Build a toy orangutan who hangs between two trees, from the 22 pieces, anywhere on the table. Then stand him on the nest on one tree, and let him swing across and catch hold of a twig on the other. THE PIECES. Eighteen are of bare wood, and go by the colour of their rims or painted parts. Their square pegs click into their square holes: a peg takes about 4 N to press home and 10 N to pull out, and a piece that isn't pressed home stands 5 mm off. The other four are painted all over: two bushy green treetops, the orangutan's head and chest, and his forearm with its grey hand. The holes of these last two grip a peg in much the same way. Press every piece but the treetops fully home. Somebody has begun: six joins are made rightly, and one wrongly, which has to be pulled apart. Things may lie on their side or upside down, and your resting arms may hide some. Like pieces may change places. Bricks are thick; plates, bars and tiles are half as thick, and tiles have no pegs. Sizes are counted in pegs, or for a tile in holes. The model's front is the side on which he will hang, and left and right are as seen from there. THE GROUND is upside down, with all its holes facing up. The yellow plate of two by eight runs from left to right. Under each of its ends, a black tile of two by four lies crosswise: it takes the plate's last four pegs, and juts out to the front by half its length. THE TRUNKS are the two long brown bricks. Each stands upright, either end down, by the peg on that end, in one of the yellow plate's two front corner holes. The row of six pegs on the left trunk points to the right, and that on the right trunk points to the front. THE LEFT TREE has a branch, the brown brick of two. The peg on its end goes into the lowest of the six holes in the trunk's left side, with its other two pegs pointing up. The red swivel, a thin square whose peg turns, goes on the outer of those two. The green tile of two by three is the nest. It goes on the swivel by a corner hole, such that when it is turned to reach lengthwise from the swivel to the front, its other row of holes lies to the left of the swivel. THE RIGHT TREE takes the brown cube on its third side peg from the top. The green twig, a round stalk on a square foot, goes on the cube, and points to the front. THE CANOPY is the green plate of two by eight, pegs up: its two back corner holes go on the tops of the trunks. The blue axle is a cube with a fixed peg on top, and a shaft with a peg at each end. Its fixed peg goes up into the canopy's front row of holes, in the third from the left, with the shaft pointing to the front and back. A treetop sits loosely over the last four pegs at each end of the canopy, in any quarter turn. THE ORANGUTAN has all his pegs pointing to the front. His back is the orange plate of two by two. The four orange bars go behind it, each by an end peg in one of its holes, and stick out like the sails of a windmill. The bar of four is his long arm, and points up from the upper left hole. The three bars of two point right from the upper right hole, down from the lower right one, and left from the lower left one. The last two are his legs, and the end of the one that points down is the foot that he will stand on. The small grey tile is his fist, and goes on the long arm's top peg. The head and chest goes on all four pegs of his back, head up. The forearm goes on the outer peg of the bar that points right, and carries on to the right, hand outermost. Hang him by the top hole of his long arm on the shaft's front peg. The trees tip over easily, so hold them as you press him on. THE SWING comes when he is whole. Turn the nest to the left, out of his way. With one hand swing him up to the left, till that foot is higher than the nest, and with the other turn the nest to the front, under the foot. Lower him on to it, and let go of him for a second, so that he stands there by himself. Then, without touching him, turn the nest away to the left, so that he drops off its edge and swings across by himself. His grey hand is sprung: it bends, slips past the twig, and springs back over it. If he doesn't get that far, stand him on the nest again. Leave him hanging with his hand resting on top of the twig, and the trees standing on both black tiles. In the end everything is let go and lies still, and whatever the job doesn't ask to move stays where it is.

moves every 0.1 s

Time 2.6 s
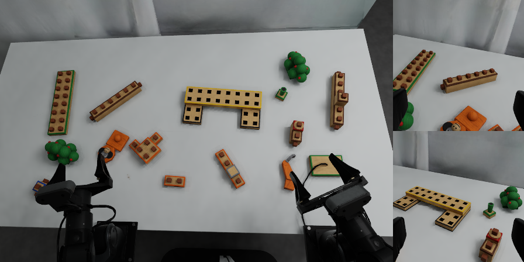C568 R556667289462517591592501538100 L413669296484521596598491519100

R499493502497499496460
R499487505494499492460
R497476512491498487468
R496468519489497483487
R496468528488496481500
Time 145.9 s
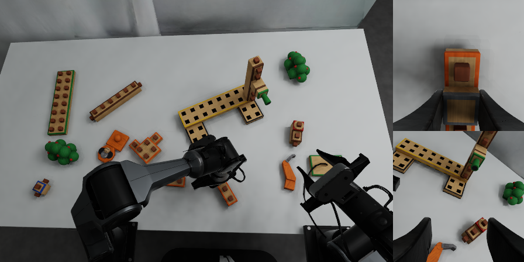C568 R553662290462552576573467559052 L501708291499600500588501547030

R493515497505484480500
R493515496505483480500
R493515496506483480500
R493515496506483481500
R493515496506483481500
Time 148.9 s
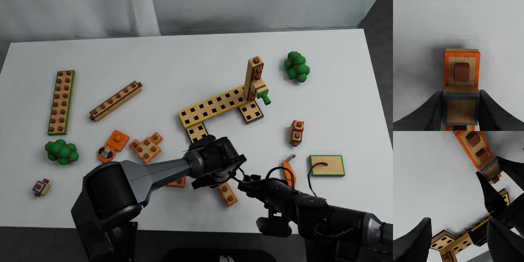C568 R524687284469583546408461507052 L501708291499600500588501547030

R478510496507480486500
R478510495507480486500
R478511494507480486500
R478512494507480486500
R479513493507480486500
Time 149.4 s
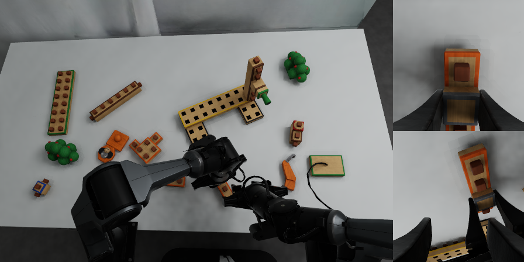C568 R517693281473586544404481479052 L501708291499600500588501547030

R480513493506481487500
R485509495505485490500
R488508497504489493500
R490508497504491494500
R491508498503492495500
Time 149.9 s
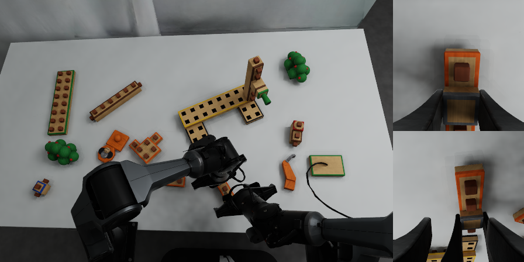C568 R512698279476587543408494462052 L501708291499600500588501547030

R492507498503493496500
R492507498503494497500
R492506498503494497500
R492506498503494497500
R493505499502496497500
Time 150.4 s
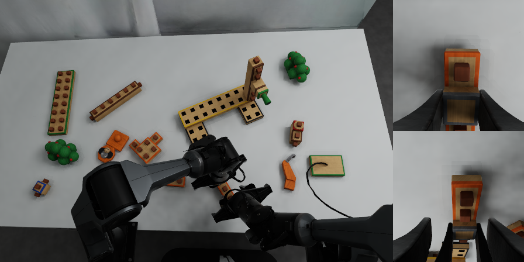C568 R511701278477587543411499454052 L501708291499600500588501547030

R494502500502498498500
R495500500
R496499500
R497499500
R497499501
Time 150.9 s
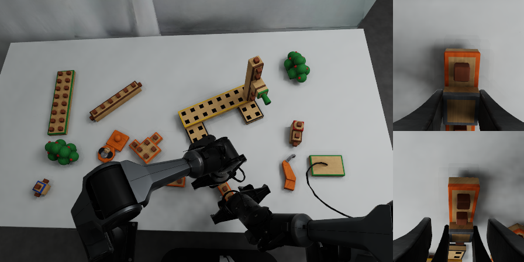C568 R510701278477587543412500453052 L501708291499600500588501547030

R496499501
R497499501
hold
hold
hold
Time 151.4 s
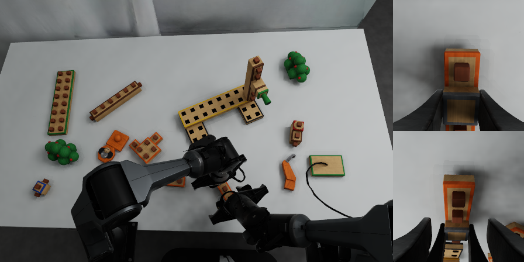C568 R508701277476587543412500453052 L501708291499600500588501547030

R502500501
hold
hold
hold
R500507501 L500503500
R499513503 L500507500499500500490
